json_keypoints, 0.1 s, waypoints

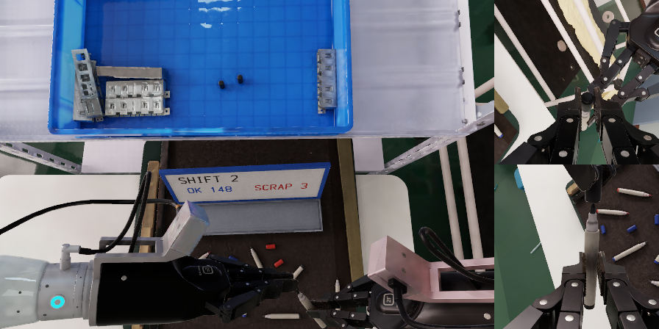R 350 -59 382, -18 74 -64, 77 -30 -56, 10. L 389 -13 417, 5 -93 -38, -46 -36 82, 10. Camera 452 25 871, 22 6 -97, 5 -100 -5
{"right": {"points": [371.0, -148.6, 459.9, 338.4, -54.9, 390.7, 361.2, -63.8, 374.2]}, "left": {"points": [383.4, 97.7, 461.8, 382.6, -18.6, 429.0, 396.2, -8.1, 404.7]}}

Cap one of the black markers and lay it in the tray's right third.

{"right": {"points": [370.8, -148.3, 461.3, 341.8, -56.6, 388.8, 357.2, -62.8, 377.6]}, "left": {"points": [382.1, 97.1, 459.0, 383.7, -17.5, 422.2, 392.7, -10.4, 405.8]}}
